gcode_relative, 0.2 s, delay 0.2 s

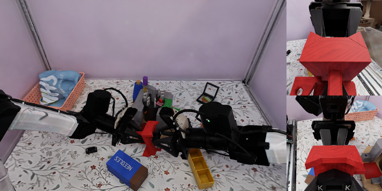R 185 -29 207, 32 87 -39, 94 -34 1, 44. L 202 18 177, -33 -93 -15, -94 34 0, 14. Camera -171 12 679, 76 2 -65, 2 -100 0

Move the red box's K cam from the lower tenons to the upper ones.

T1 G91 G1 X0.6 Y3.8 Z-4.3 A0.0 B0.0 C0.0 S0.0
T2 G91 G1 X-0.7 Y-0.5 Z-0.7 A0.1 B-0.1 C0.4 S0.0
